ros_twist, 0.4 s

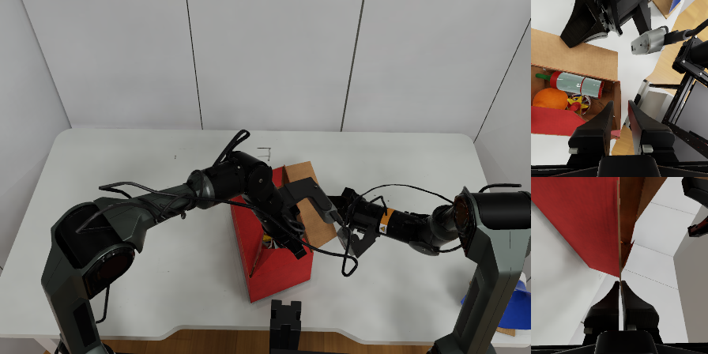R 350 -110 144, 51 82 -26, -7 34 94, 3. L 228 -36 188, 0 -37 -93, -89 -42 17, 23. Camera -235 9 980, 62 1 -79, 2 -100 0

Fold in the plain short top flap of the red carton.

right_twist: {linear: {x: 0.000, y: 0.000, z: 0.000}, angular: {x: 0.00, y: 0.00, z: 0.00}}
right_gripper: {position: 0.000}
left_twist: {linear: {x: -0.001, y: -0.011, z: -0.030}, angular: {x: 0.00, y: 0.01, z: -0.01}}
left_gripper: {position: 0.019}
